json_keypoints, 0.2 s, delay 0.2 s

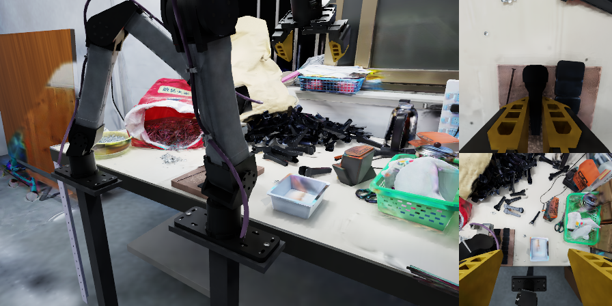R 274 -271 326, 49 0 -87, 1 -100 1, 93. L 278 -43 35, 35 -2 -94, -1 -100 2, 13. Camera -377 -501 337, 78 53 -33, 57 -82 0
{"right": {"points": [214.5, -270.4, 430.5, 273.1, -214.1, 325.7, 274.4, -327.1, 326.6]}, "left": {"points": [236.6, -40.0, 147.1, 278.1, -59.4, 34.9, 278.5, -26.1, 34.3]}}

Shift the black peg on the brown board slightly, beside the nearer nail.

{"right": {"points": [214.3, -270.3, 430.5, 272.9, -214.0, 325.7, 274.2, -326.9, 326.6]}, "left": {"points": [236.2, -34.6, 165.1, 277.4, -45.5, 52.4, 277.5, -25.5, 52.3]}}
